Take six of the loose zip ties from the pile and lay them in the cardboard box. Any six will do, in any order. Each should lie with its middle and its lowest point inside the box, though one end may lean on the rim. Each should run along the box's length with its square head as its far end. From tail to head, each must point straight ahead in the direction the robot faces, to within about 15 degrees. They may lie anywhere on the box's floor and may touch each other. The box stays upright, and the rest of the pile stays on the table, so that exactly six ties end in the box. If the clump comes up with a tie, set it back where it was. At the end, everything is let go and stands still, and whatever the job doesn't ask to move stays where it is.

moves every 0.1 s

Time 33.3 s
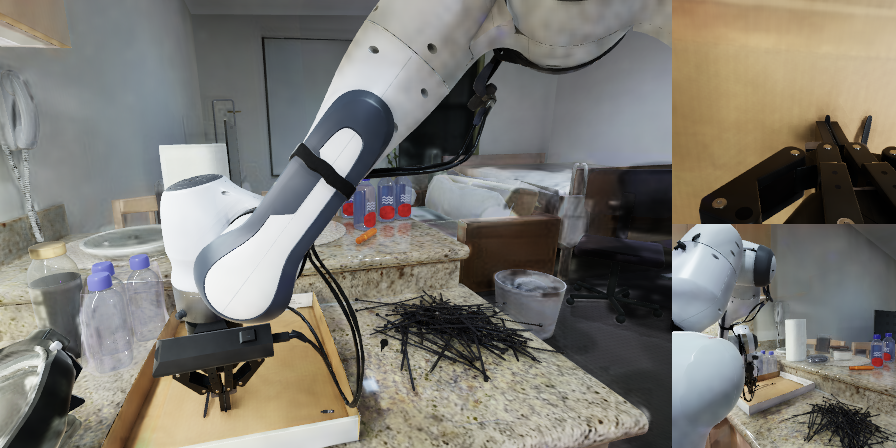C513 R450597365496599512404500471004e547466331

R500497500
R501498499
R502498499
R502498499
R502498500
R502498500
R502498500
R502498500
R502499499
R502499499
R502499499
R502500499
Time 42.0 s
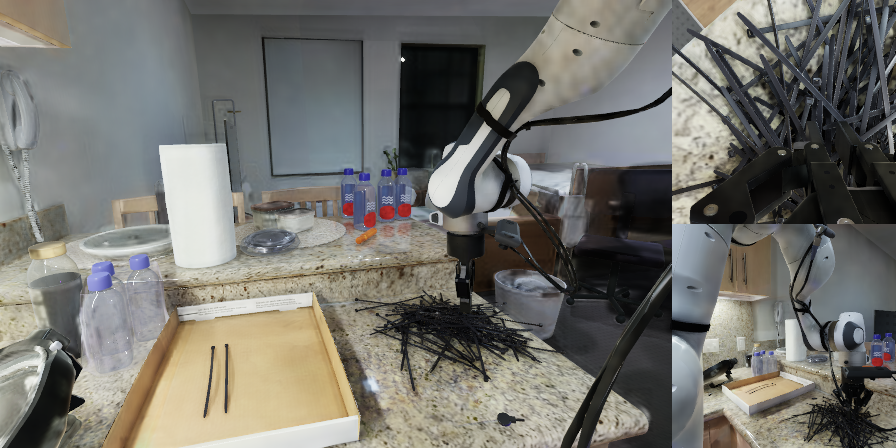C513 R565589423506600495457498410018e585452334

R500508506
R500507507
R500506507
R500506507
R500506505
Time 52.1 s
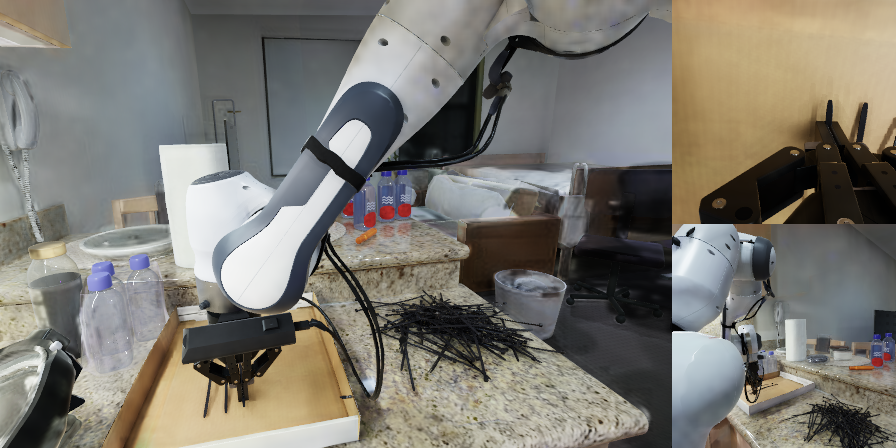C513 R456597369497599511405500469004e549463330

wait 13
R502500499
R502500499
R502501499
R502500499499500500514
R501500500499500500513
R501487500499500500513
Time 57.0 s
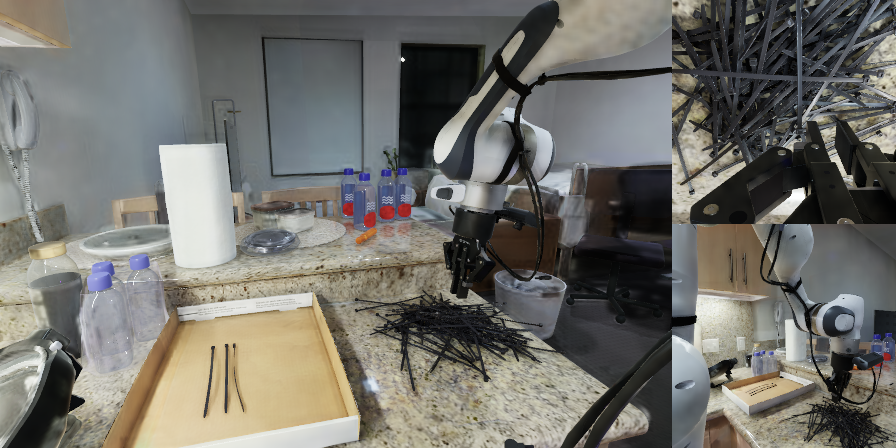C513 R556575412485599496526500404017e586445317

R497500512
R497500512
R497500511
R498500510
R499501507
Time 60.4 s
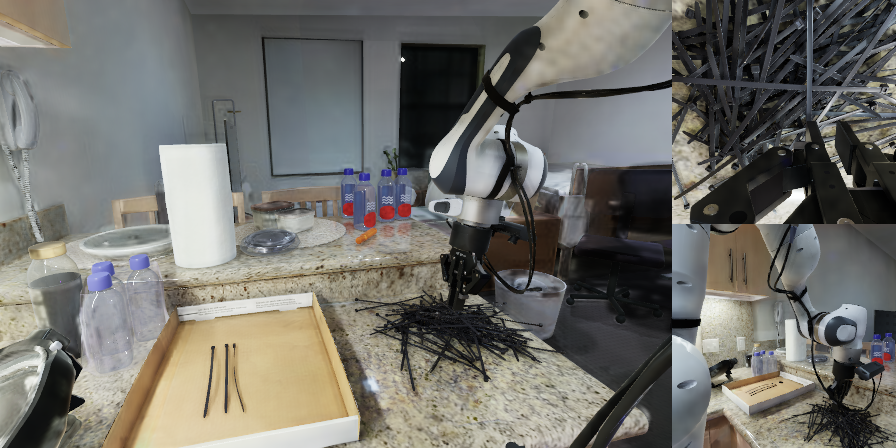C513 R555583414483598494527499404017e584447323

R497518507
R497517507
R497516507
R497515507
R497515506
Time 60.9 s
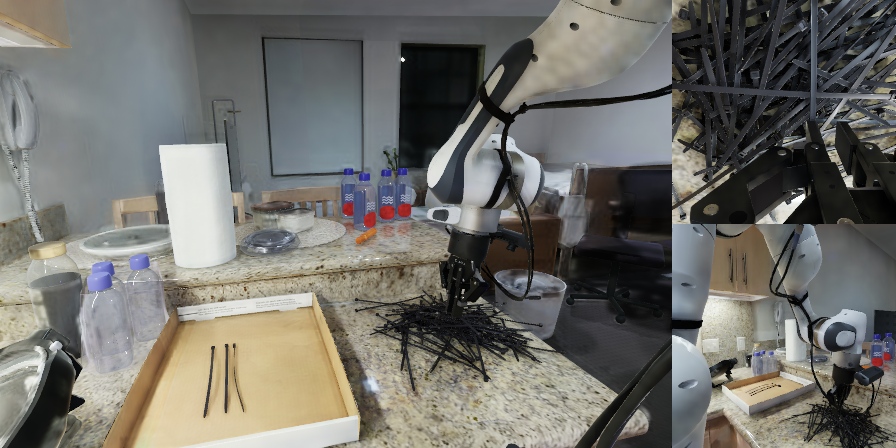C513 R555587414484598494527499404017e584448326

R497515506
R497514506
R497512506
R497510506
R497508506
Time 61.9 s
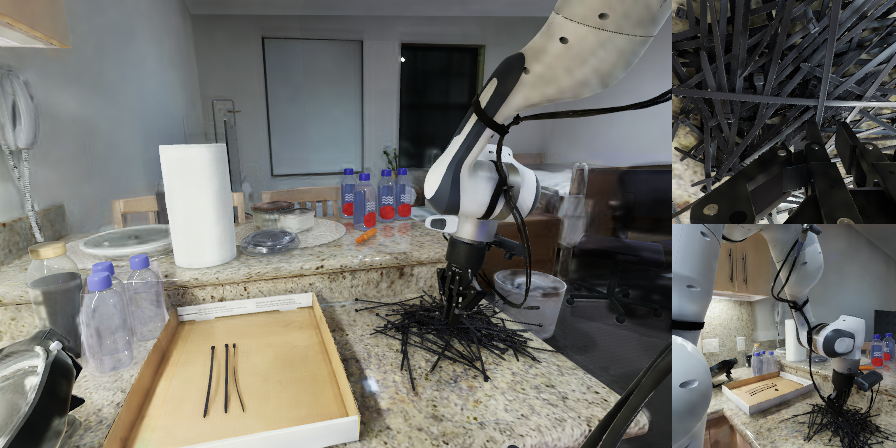C513 R554591415484599495528500404017e583450329

R500499503
R500498502
hold
hold
hold
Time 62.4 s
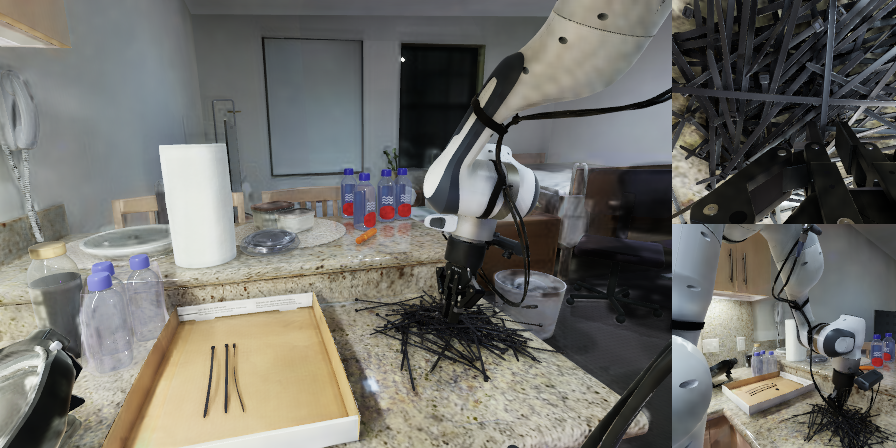C513 R553591415484599496528501404017e583450330

hold
hold
R500500499500501500483
R500500499500501500483
R500500499500501500485
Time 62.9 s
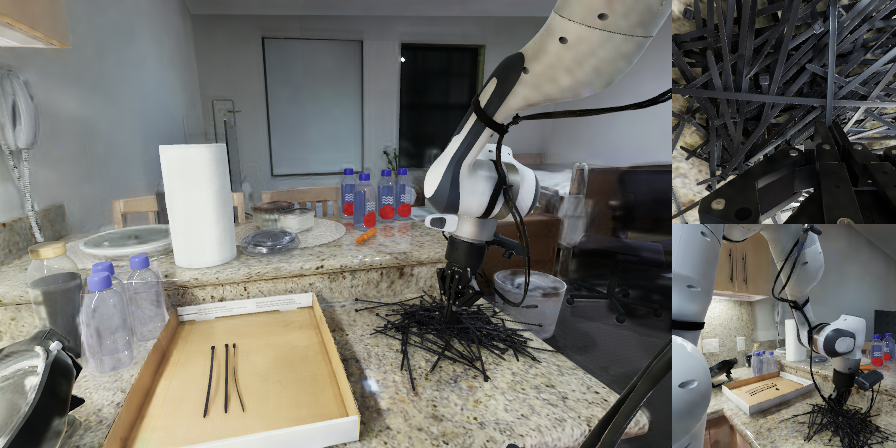C513 R554591416483599496527501404005e583450330

R500500499500501500495
hold
hold
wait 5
R500491499
R501482499
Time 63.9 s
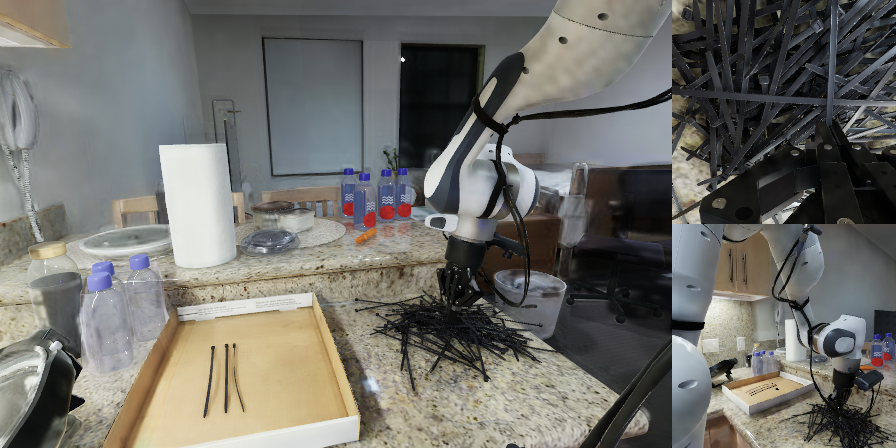C513 R554591416483598496527501404004e583450330

R500467499
R500454498
R496450497
R494453496
R494466496
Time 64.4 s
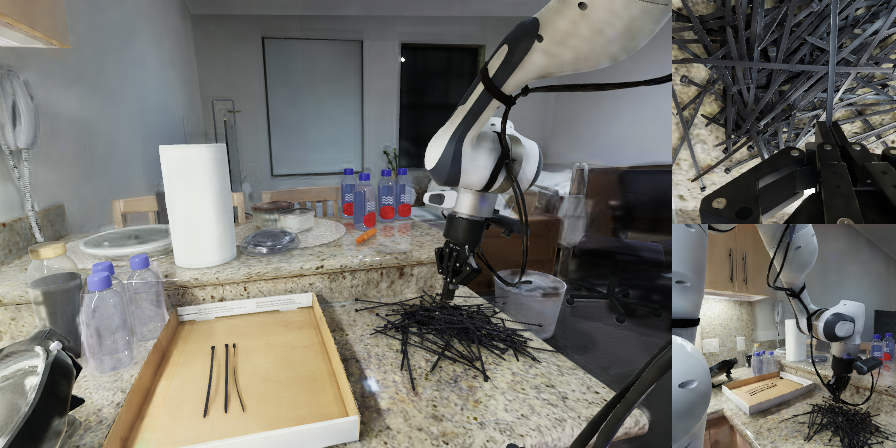C513 R552579416482598497526502403004e584446322

R493478495
R493487496
R494491497499498498497
R496493498499498498497
R498494498
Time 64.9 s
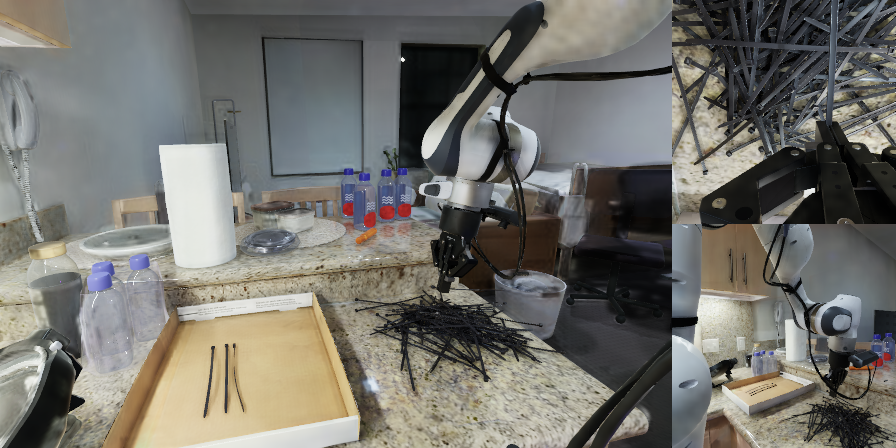C513 R549574415481598497526502403004e584445319

R500494499
R500494499
R500494499
R500494499
R500495499
R501496499
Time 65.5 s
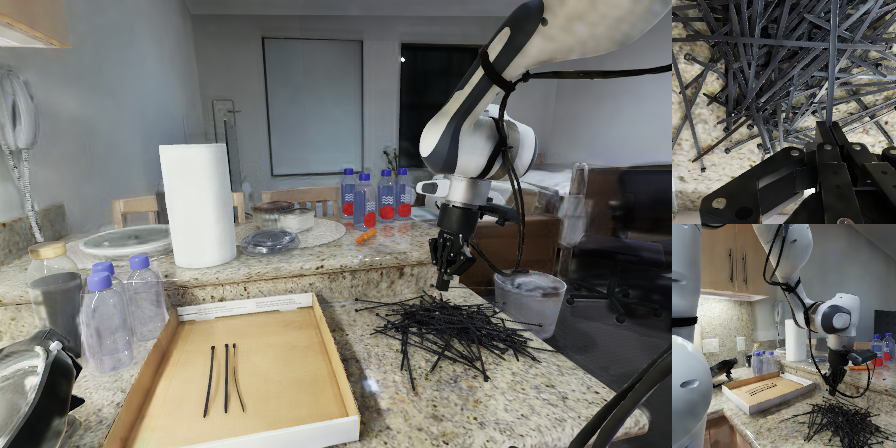C513 R548573415483598496527501404004e584445319

R502498500
R503499500
R502500500
hold
hold
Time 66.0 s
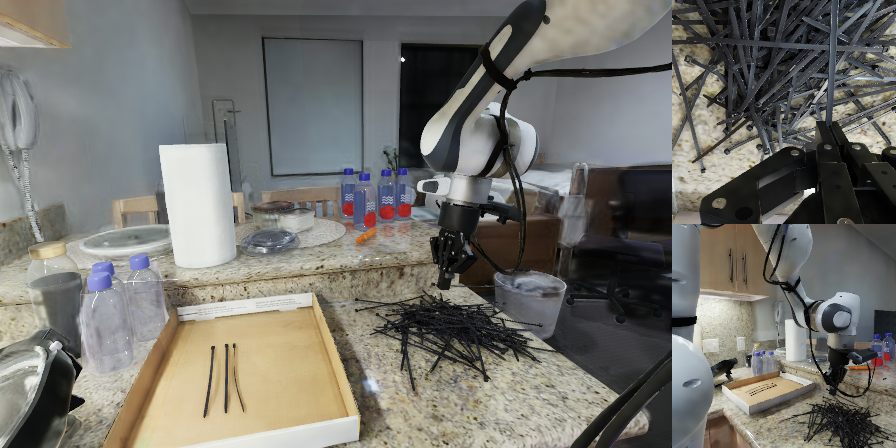C513 R549573415483598496527501404004e584445318

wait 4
R486501498500505499497
R472501497500509499497
R446501494500521498497
R426500494501530497497
R417501495501538496497
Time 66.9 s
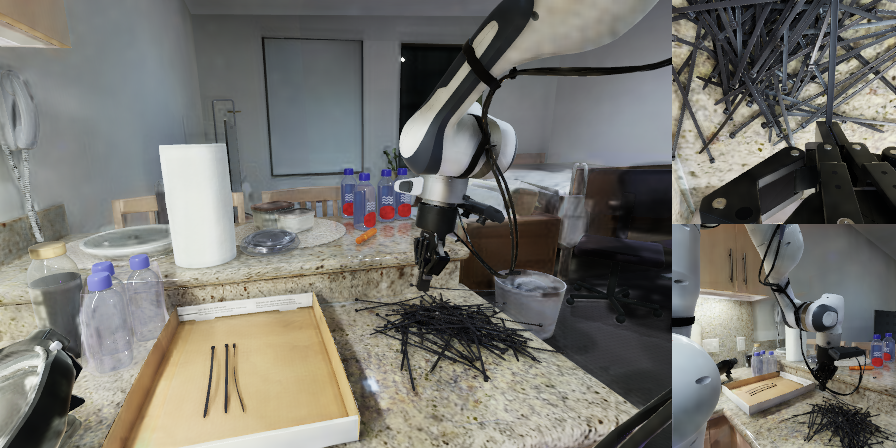C513 R534572411486599498506499400004e582445318

R434503498502532497497
R438505501501534498497
R456507505501527499497
R449507506500532499497
R456507506500527499497
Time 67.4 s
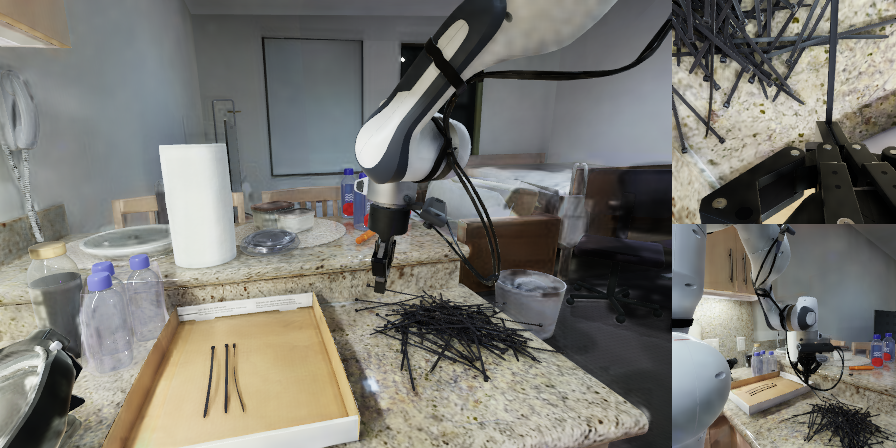C513 R514571409490599503466500406004e576447319

R444506503500534498497
R452507502499528499497
R441506499498535498497
R453506500498527499497
R440506499497535498497
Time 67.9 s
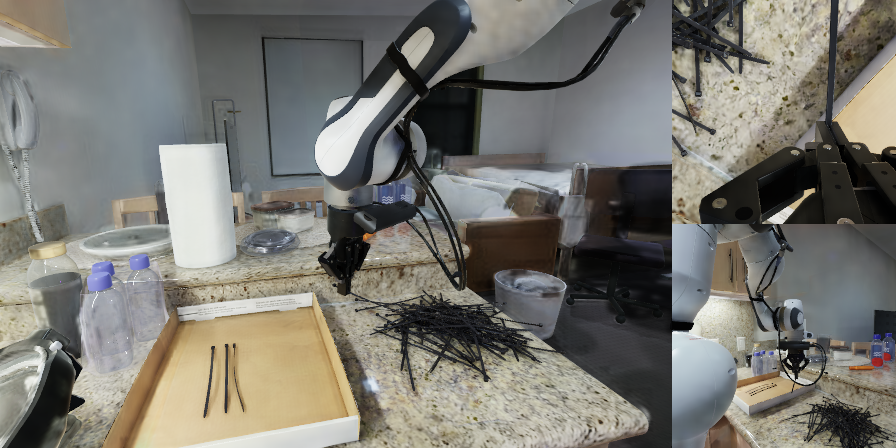C513 R496571407494600506433500426004e569450324

R428507497496541498497
R414509496495546497497
R408522497495542498497
R409535499496536498497
R426553503497524498497
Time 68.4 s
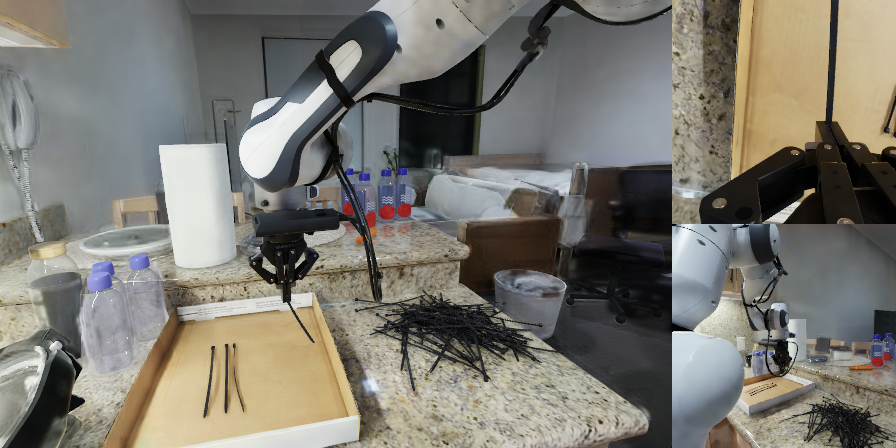C513 R467573402498600504405499467004e555460330

R442565506498514498497
R461567508498507499497
R474562509499503499497
R482548510
R486536508
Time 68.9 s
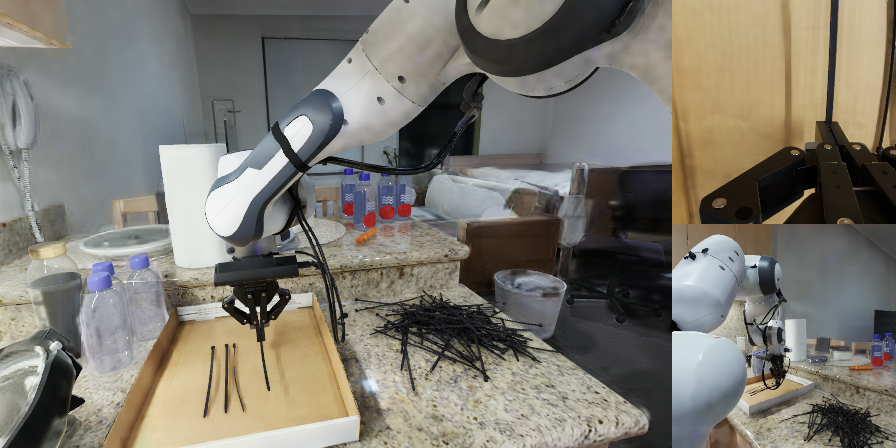C513 R457593402501600501403502475004e543474337

R489523506
R491514505
R492509504
R493507504
R493508503
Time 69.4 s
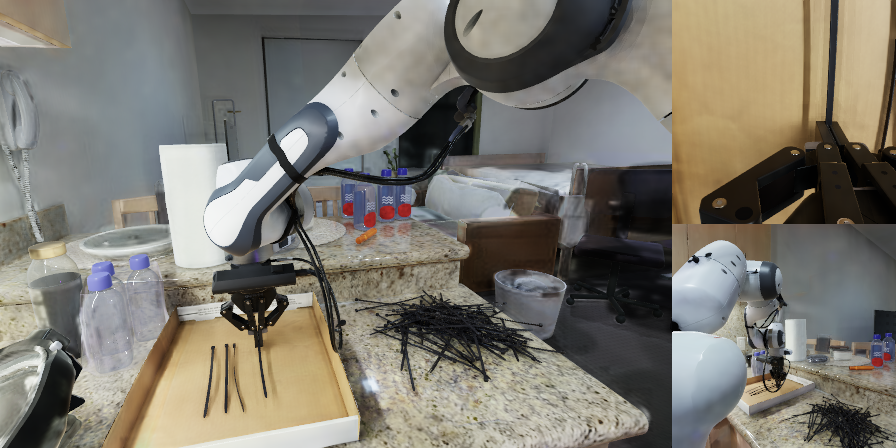C513 R455595403501600502403501476004e541477339

R495508502
R496507502
R498504501
hold
hold
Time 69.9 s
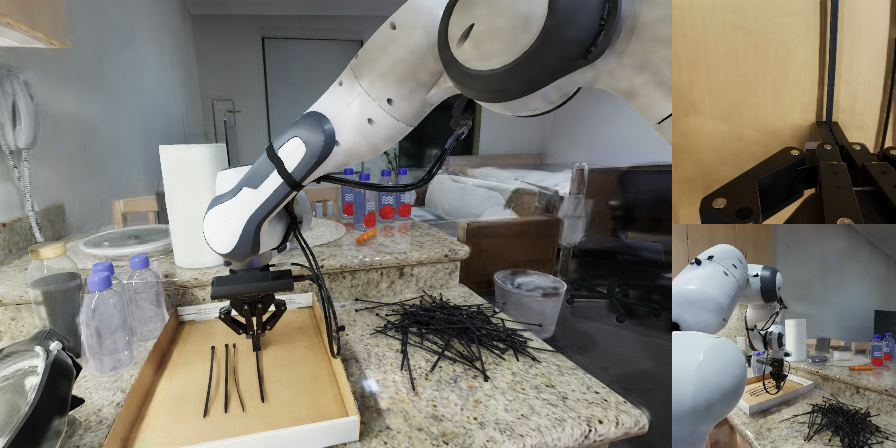C513 R454598403500600502403500476004e540478339

R500498500
R501498499
R501499499
R501499499
R502499499
R502499499
R502499499
R501499499
R501499499
R501499499
R501499499
R501499499
R501499499
R501499499
R501499499
R501499499499500500514
R501499499499500500514
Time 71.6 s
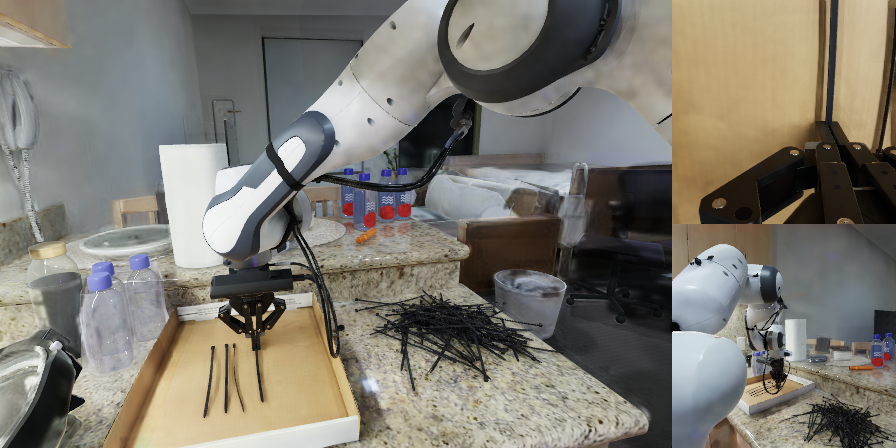C513 R454598404500600502403500476009e541478339

R502487499499500500513
R502474499
R508452501
R514435503
R533435510
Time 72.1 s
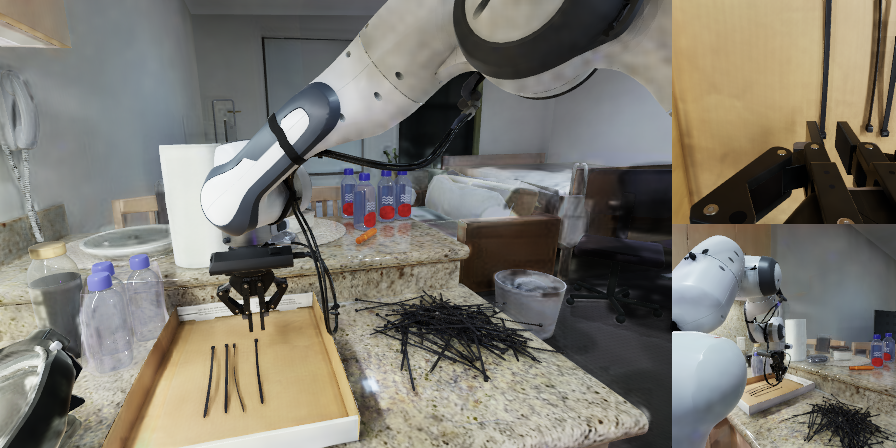C513 R455585405501600503403501476018e544473337

R551443516
R570466521496500501500
R581485522495500501500
R584498522495500501500
R583503520495499501500
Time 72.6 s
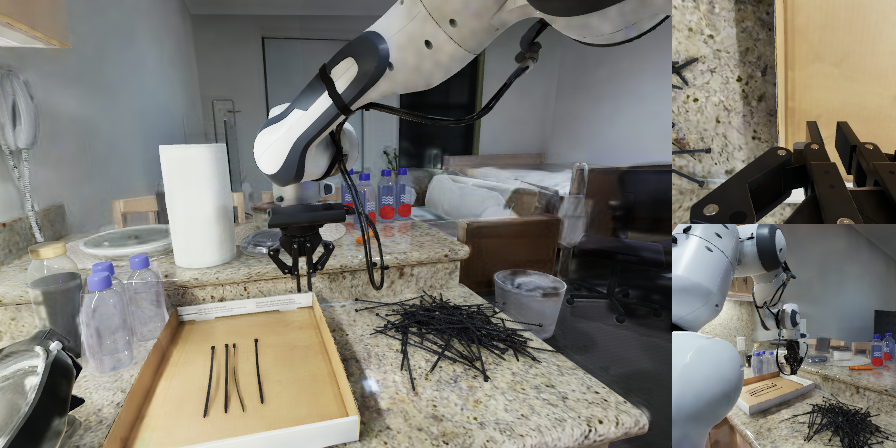C513 R481572416502600501402503479018e556462335

R579504520496499502500
R576502521497499502500
R575501523497499503500
R574501524498499503500
R573501525498499504500
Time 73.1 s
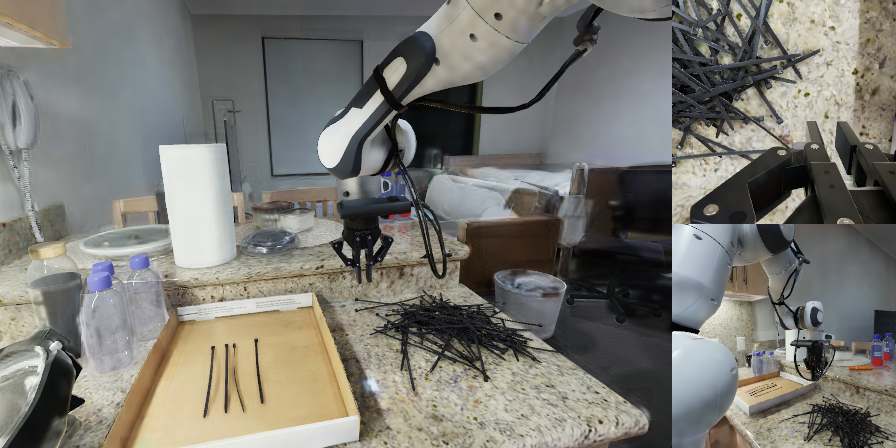C513 R512573427504600496402504481018e566457336

R573502525498498504500
R571504525499498504500
R569506526499498503500
R561509524499499503500
R554511522499498503500
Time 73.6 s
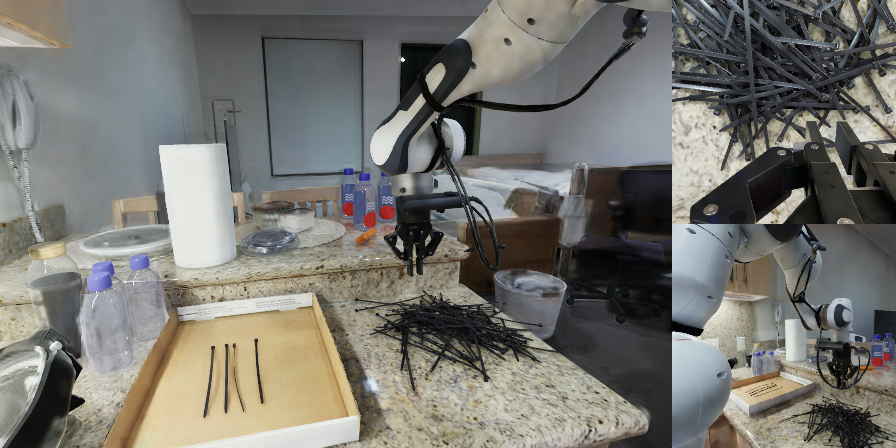C513 R541573437505600494402503482018e573456338

R543514519500498504500
R534516518500498503500
R523517515501498503500
R515516514501498503500
R506513511501498503500
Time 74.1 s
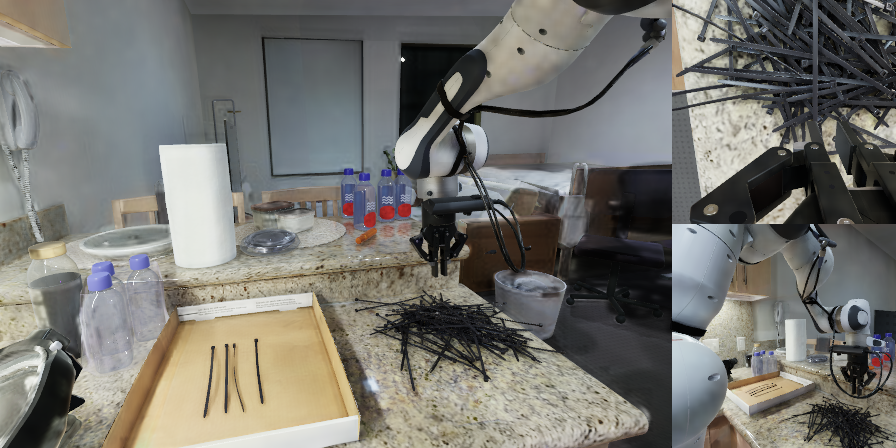C513 R555576440504600493402503482018e576457340

R500510509501498503500
R497507509501498503500
R496506509502498504500
R496506509502498504500
R497506507501498503500
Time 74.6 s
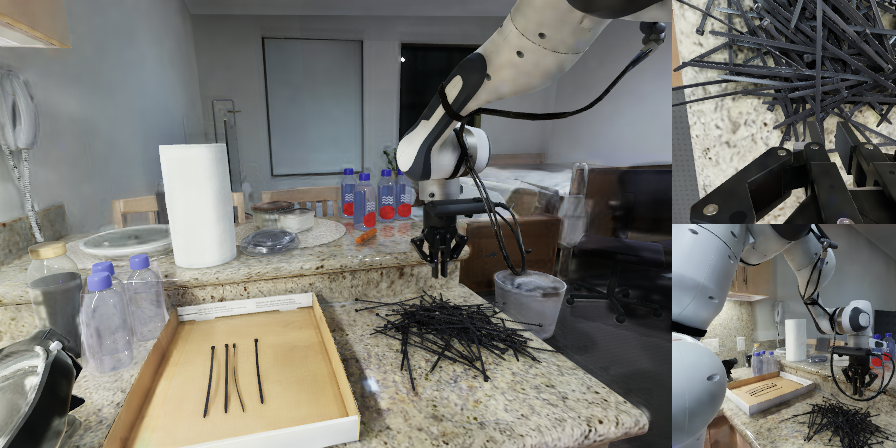C513 R555578442503600494402501481018e576458341

R499504504
R498502503
R497500502
R497499502
R498499501
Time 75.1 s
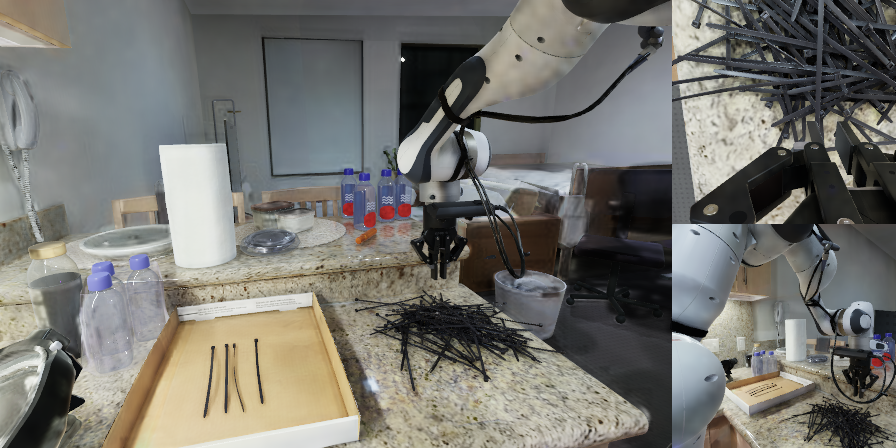C513 R555579442501600494402500480018e577458342

hold
hold
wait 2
R501508498
R500515497
R500523497
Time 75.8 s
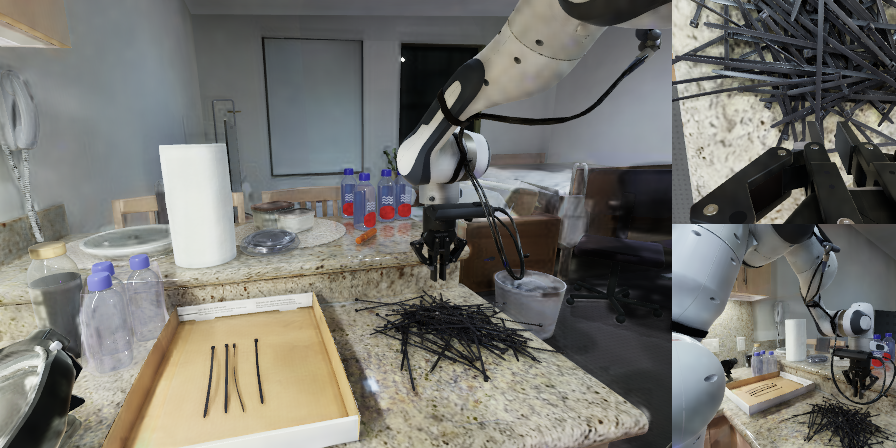C513 R555580443501600493402500480018e576459343

R500526497499500499500
R501526496
R501518497
R500514498
R500510498
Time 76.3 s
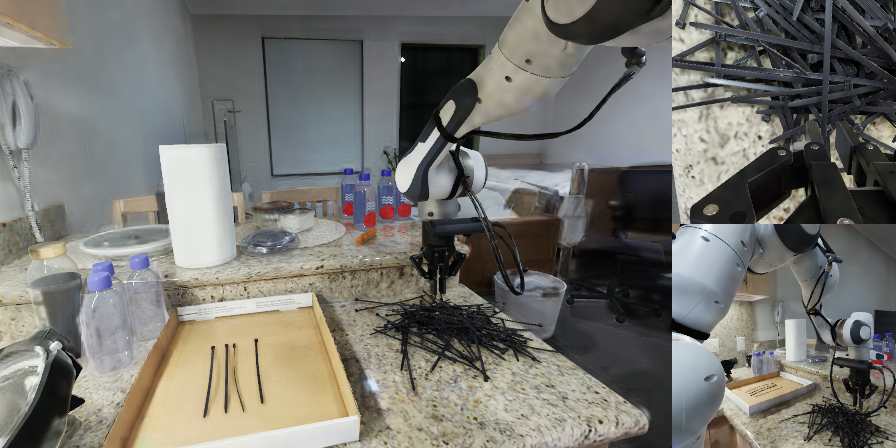C513 R555588442502600492402501480018e575462346

R500509498
R500510497
R500508497
R500509497
R500509496
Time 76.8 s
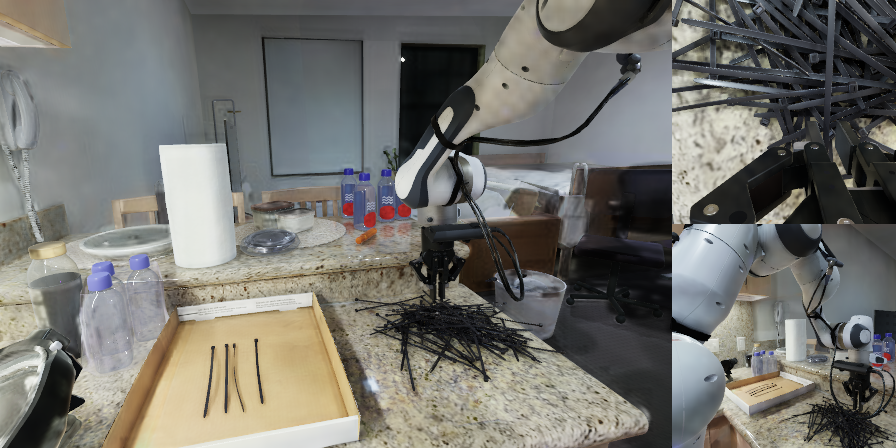C513 R555592442502600492402501480018e575463348

R500507496
R501505496
R501503496
R501501496
R501500496
R501500496
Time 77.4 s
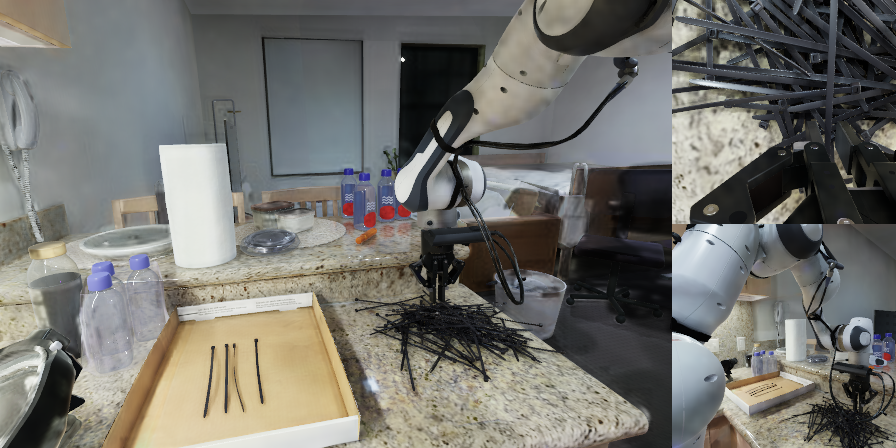C513 R555593442502600492402501480018e574464348

R501500496
R501499496
R500498497
R500497497
R500497498
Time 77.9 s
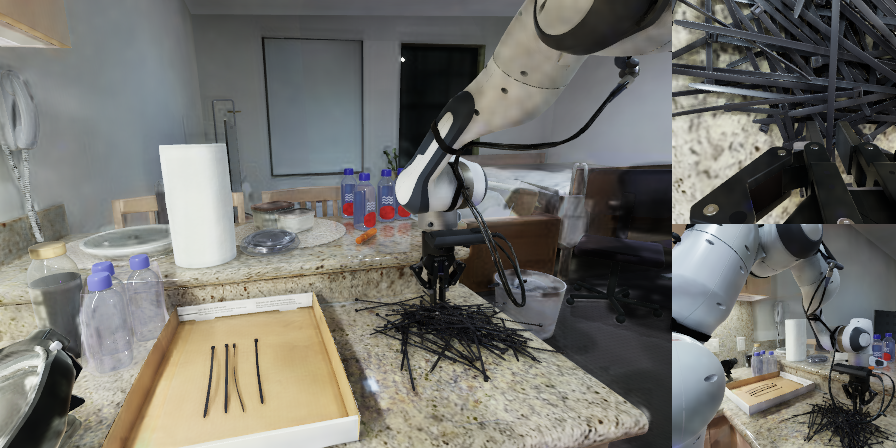C513 R555594442502600493402501480018e574464348

R500497498
R500498499
hold
hold
hold
hold
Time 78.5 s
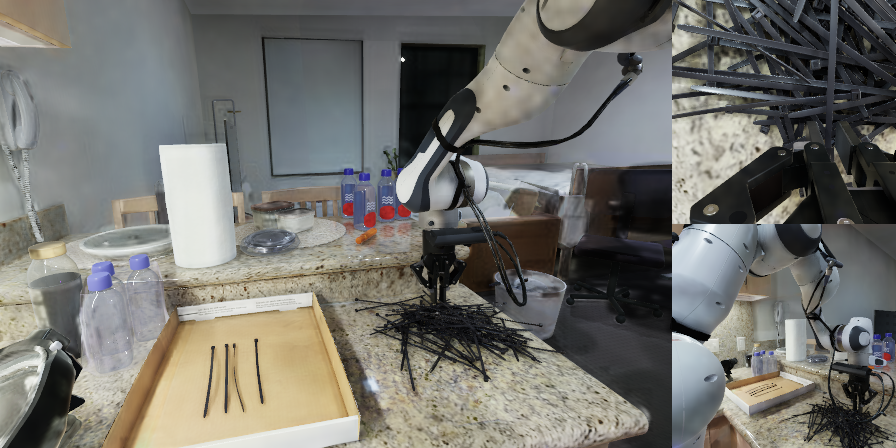C513 R555593441502600493402501480018e575463347

R499500500500500500483
R499500500500500500483
R499500500500500500486
R500500500500500500495
hold
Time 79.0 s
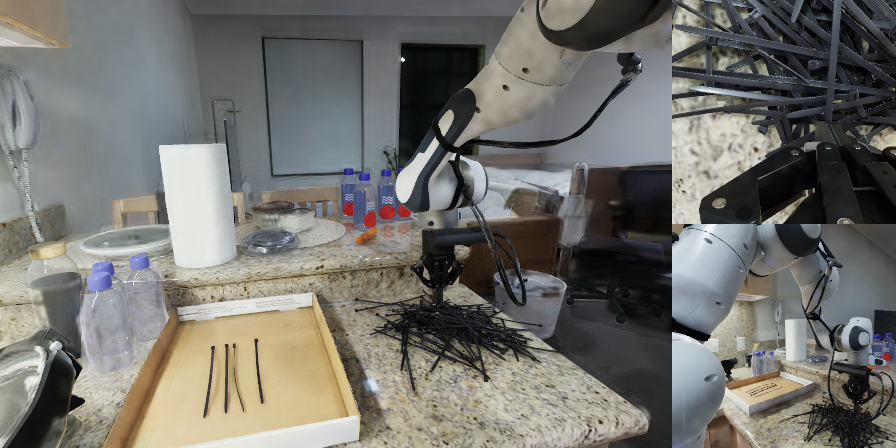C513 R555593441502600493402500480004e575463347

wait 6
R501488501
R501477501
R500458499
R499443496
R489447484
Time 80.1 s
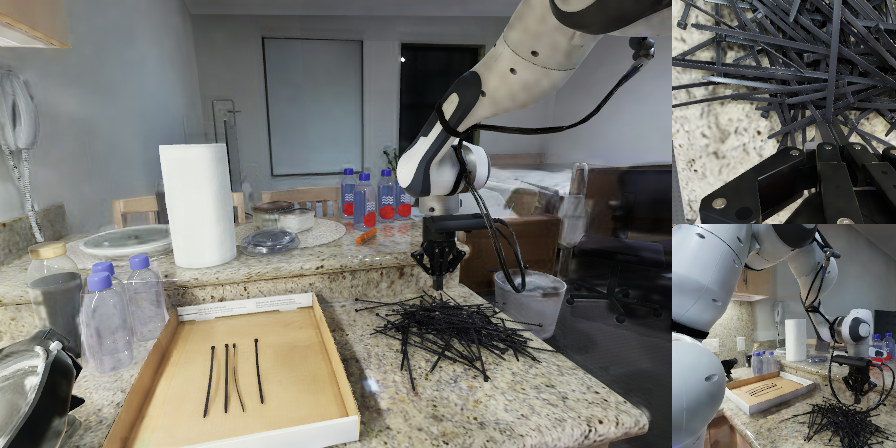C513 R554583442501600494402500480004e576459343

R481457475
R479473472
R476487465
R477494463498501498496
R478497464498501498496
